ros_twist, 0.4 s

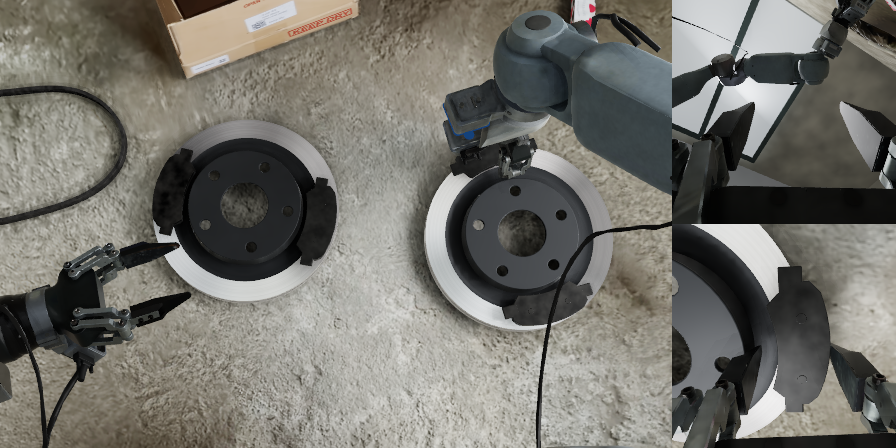R 429 -290 43, -4 1 -100, 100 1 -4, 55. L 349 128 325, 0 -100 1, 87 0 -50, 67. Camera 135 28 1331, 20 -7 -98, -31 -95 0

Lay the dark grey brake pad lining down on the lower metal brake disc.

right_twist: {linear: {x: 0.017, y: 0.007, z: 0.024}, angular: {x: 0.00, y: 0.63, z: 0.01}}
right_gripper: {position: 0.054}
left_twist: {linear: {x: 0.000, y: 0.000, z: 0.000}, angular: {x: 0.00, y: 0.00, z: 0.00}}
left_gripper: {position: 0.068}
